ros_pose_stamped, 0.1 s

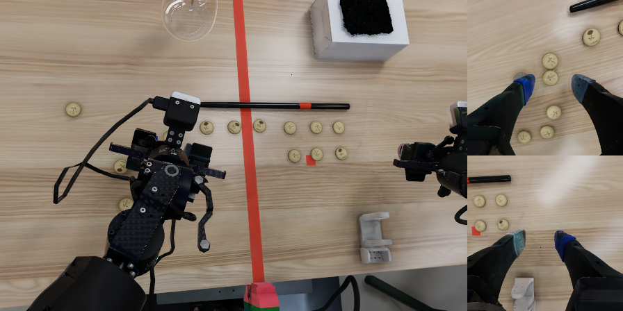R 287 -262 93, 49 -3 -87, -6 -100 0, 33. L 311 139 36, 46 -12 -88, -27 -96 -1, 45. Camera 151 201 701, 20 -24 -95, -6 -97 23
right_pose: {position: {x: 0.2870, y: -0.2615, z: 0.0925}, orientation: {x: 0.966, y: -0.030, z: 0.256, w: 0.008}}
right_gripper: {position: 0.0334}
left_pose: {position: {x: 0.3113, y: 0.1386, z: 0.0356}, orientation: {x: 0.960, y: -0.131, z: 0.246, w: 0.029}}
left_gripper: {position: 0.0453}

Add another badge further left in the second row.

right_pose: {position: {x: 0.2870, y: -0.2615, z: 0.0925}, orientation: {x: 0.966, y: -0.029, z: 0.256, w: 0.007}}
left_pose: {position: {x: 0.3153, y: 0.1392, z: 0.0317}, orientation: {x: 0.960, y: -0.130, z: 0.248, w: 0.032}}
left_gripper: {position: 0.0458}
